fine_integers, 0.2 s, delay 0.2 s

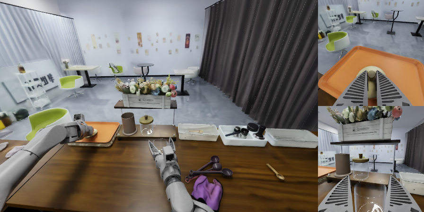R 595 26 113, 98 20 -5, 20 -98 0, 106. L 743 498 80, 77 27 -58, 33 -95 0, 22. Base. Camera 54 22 609, 89 1 -46, 0 -100 -2
59467,2624,11282,-21709,-2147,-20626,10648,74285,49822,7963,-26265,-4380,-13560,2190,0,0,0

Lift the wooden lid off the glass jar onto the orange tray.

59427,2704,11775,-21679,-2163,-20635,10752,74364,49816,7456,-26276,-4378,-13554,1584,-9,6,1
